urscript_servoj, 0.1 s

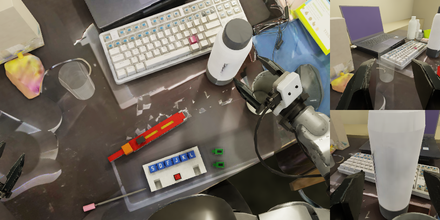R joints 12 -51 -3 -14 52 -6 20, 294 -217 166, 89 43 -11, 43 -90 -3, 66. L joints 0 61 17 26 -61 -9 -76, 273 282 197, 68 -73 5, -74 -68 2, 40. Camera 108 26 984, 19 -6 -98, -30 -95 0
servoj([0.2147, -0.8954, -0.0501, -0.2391, 0.9066, -0.1000, 0.3564]) # right
rq_move(46) # right
servoj([-0.0068, 1.0604, 0.3021, 0.4567, -1.0729, -0.1615, -1.3249]) # left
rq_move(126) # left

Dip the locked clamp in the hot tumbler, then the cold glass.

servoj([0.2540, -1.0589, -0.0826, -0.3838, 0.9397, -0.0098, 0.3875]) # right
rq_move(141) # right
rq_move(128) # left
